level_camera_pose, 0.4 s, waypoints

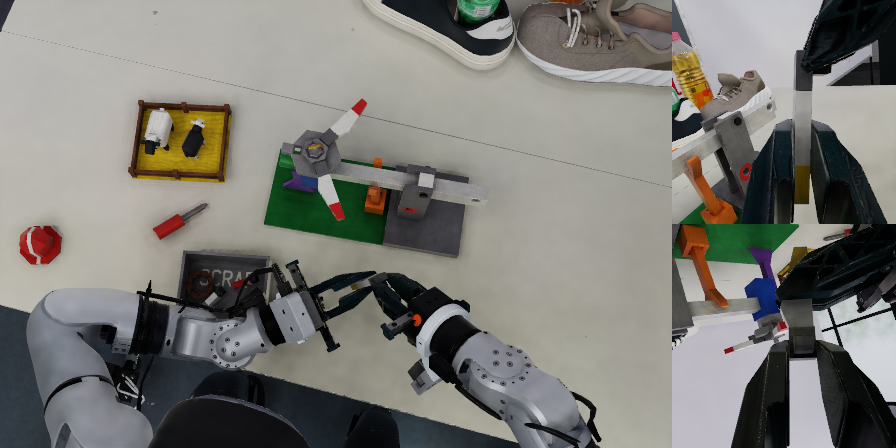R 53 763 164, -57 53 63, -82 -29 -50, 15. L 38 801 176, 91 -15 39, 42 23 -88, 8. Camera 947, 0 96 29, 100 0 0
R513691291443553563418471450015 L510700294591485539542523412008

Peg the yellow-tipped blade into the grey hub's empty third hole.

R513691291443553563419471450028 L510700294591485539542523412000
